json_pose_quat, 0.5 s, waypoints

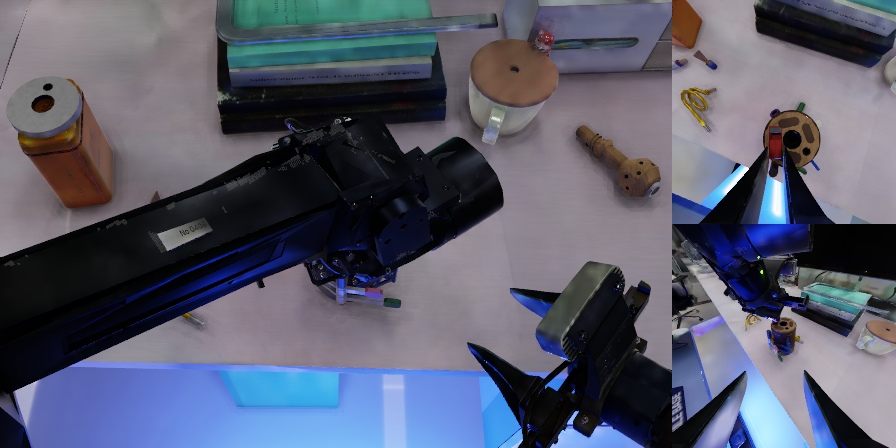R 192 -132 160, 62 71 -34, 76 -65 1, 60. L 293 8 122, 45 18 -87, 40 -92 2, 11. Camera 6 3 682, 48 1 -88, 0 -100 -1
{"right": {"position": [0.192, -0.132, 0.160], "rotation": [0.236, -0.742, -0.343, -0.526], "gripper": 0.060}, "left": {"position": [0.293, 0.008, 0.122], "rotation": [0.042, -0.948, -0.198, -0.247], "gripper": 0.011}}

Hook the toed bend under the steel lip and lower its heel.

{"right": {"position": [0.192, -0.131, 0.160], "rotation": [0.236, -0.741, -0.344, -0.526]}, "left": {"position": [0.293, 0.008, 0.120], "rotation": [0.043, -0.948, -0.196, -0.247], "gripper": 0.005}}
